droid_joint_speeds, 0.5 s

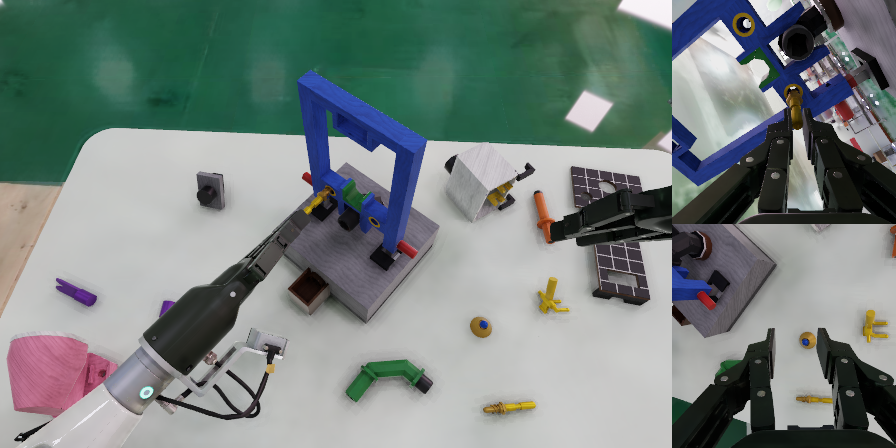R joints 146 -36 -123 70 -53 -62 96, 464 -260 222, 26 37 -89, 2 -93 -38, 34. L joints -57 62 83 -32 -45 69 -159, 517 69 157, 77 -63 1, 36 43 -83, 9. Camera 238 -3 651, 49 4 -87, 2 -100 -3

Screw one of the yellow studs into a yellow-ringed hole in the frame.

[0.00, 0.00, 0.00, 0.00, 0.00, 0.00, 0.00, 0.63, 0.01, 0.02, -0.01, 0.01, -0.01, 0.00, 0.02, 1.00]
